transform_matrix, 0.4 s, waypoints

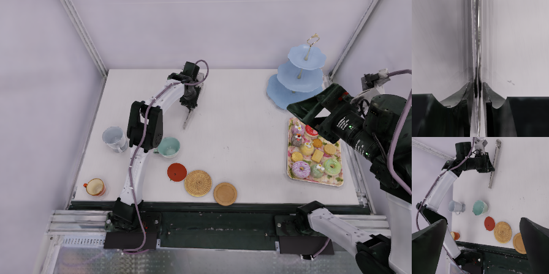R 181 -205 442, 87 36 -35, 3 -73 -68, 86. L 517 118 33, 43 -12 -89, -28 -96 -1, 9. Camera -178 14 941, 50 3 -86, 3 -100 -2
right matrix: 0.500 0.027 0.865 0.181 -0.581 -0.731 0.359 -0.205 0.642 -0.682 -0.350 0.442; gripper: 0.086
left matrix: 0.858 -0.277 0.432 0.517 -0.252 -0.961 -0.115 0.118 0.447 -0.010 -0.894 0.033; gripper: 0.009

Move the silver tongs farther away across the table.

right matrix: 0.583 0.004 0.813 0.169 -0.478 -0.807 0.347 -0.157 0.658 -0.590 -0.468 0.384; gripper: 0.081
left matrix: 0.857 -0.277 0.434 0.518 -0.252 -0.961 -0.116 0.117 0.449 -0.010 -0.894 0.036; gripper: 0.056
